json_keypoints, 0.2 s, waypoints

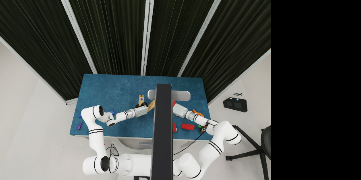R 395 -263 131, 1 -1 -100, 51 86 0, 45, tips -9 69 134, -8 135 140, -15 90 84, -33 89 79, -52 94 76. L 445 16 169, 81 4 -59, -1 -100 -7, 35, tips -7 64 136, -5 122 143, 5 84 86, 23 85 82, 42 91 79. Camera -11 51 1268, 48 1 -88, 4 -100 1
{"right": {"points": [393.3, -261.5, 251.0, 377.9, -290.8, 131.1, 411.5, -234.7, 130.9], "thumb": [-9.4, 69.1, 133.6], "index": [-8.3, 135.2, 140.2], "middle": [-14.7, 89.7, 84.2], "ring": [-32.5, 89.1, 79.3], "little": [-51.7, 94.3, 76.4]}, "left": {"points": [348.1, 11.3, 239.6, 445.0, -11.8, 167.2, 445.3, 43.6, 171.3], "thumb": [-6.9, 64.5, 135.7], "index": [-5.2, 121.9, 143.1], "middle": [5.5, 83.6, 86.4], "ring": [23.3, 84.8, 81.8], "little": [41.9, 91.3, 79.1]}}

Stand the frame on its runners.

{"right": {"points": [393.4, -261.2, 251.0, 376.4, -293.1, 131.1, 412.9, -231.9, 130.8], "thumb": [-9.5, 69.7, 133.5], "index": [-8.3, 134.8, 140.2]}, "left": {"points": [337.4, 14.9, 223.2, 448.2, 0.5, 178.4, 450.3, 20.1, 181.7], "index": [-5.2, 121.8, 143.0], "middle": [5.5, 83.6, 86.6], "ring": [23.4, 84.8, 81.9]}}
